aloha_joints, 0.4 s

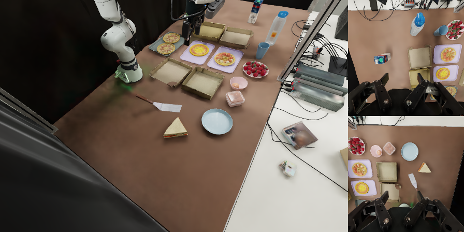R joints 3 -3 -4 -93 0 87 -4, 521 -536 469, -9 0 -100, 2 -100 0, 87. L joints -4 2 1 -91 0 89 -2, 549 510 447, -7 0 -100, -1 -100 1, 88. Camera 847 -1127 867, -35 43 -83, 83 55 -7
[-0.069, 0.028, 0.020, -1.595, 0.005, 1.557, -0.032, 1.00, 0.046, -0.046, -0.068, -1.626, -0.002, 1.512, -0.067, 1.00]

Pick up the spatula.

[-0.069, 0.028, 0.020, -1.595, 0.005, 1.557, -0.032, 1.00, 0.033, -0.068, -0.084, -1.706, 0.054, 1.578, -0.171, 1.00]
